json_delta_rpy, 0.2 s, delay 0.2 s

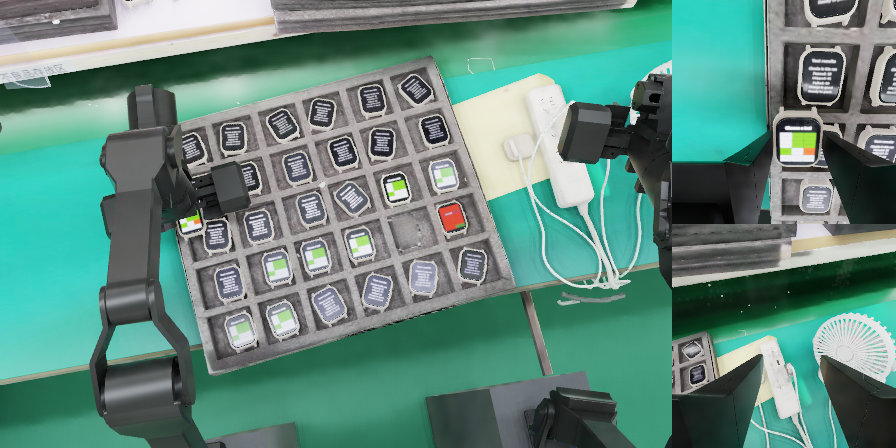R 341 -337 272, 72 -24 -65, -30 -95 1, 43. L 372 217 67, 0 1 -100, 11 -99 -1, 35. Camera 80 58 1012, 25 -4 -97, -17 -98 0

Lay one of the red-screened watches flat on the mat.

{"right": {"grip": 0.52}, "left": {"position": {"x": -13.9, "y": 27.4, "z": -2.3}, "grip": 0.33}}
